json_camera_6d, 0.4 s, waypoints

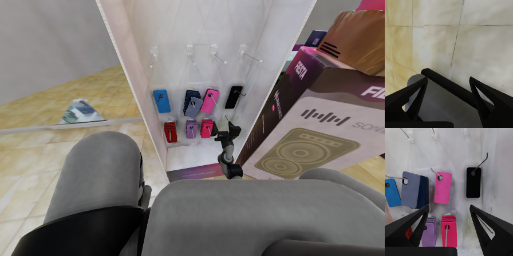R 161 -25 585, -10 -89 45, 98 -1 20, 88. L -292 664 570, -14 94 31, -31 -34 89, 89. Base. Camera 125, 0 -69 -72
{"right": {"position": [0.161, -0.025, 0.585], "rotation": [0.169, -0.460, -0.872, 0.980, -0.014, 0.197], "gripper": 0.088}, "left": {"position": [-0.292, 0.664, 0.570], "rotation": [-0.941, -0.034, -0.337, -0.306, -0.340, 0.889], "gripper": 0.089}, "base": [0.000, 0.000, 0.000]}

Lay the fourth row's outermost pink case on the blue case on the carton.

{"right": {"position": [0.144, -0.033, 0.590], "rotation": [0.194, -0.427, -0.883, 0.976, -0.007, 0.218], "gripper": 0.090}, "left": {"position": [-0.292, 0.663, 0.570], "rotation": [-0.941, -0.035, -0.337, -0.306, -0.339, 0.889], "gripper": 0.089}, "base": [0.000, 0.000, 0.000]}
